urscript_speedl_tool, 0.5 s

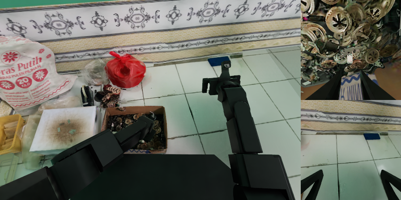R 305 483 392, 10 52 85, 99 -17 -1, 99. L -31 750 192, -7 99 -13, 87 -1 -50, 32. Base. Camera 835, 1 86 50, 100 -1 0

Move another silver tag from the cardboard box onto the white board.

speedl(in_tool([0.000, 0.000, 0.000, 0.00, 0.00, 0.00]), a=5) # right
rq_move(2) # right
speedl(in_tool([-0.001, -0.001, 0.034, 0.01, -0.01, -0.01]), a=5) # left
rq_move(175) # left
set_base([0.000, 0.000, 0.000])
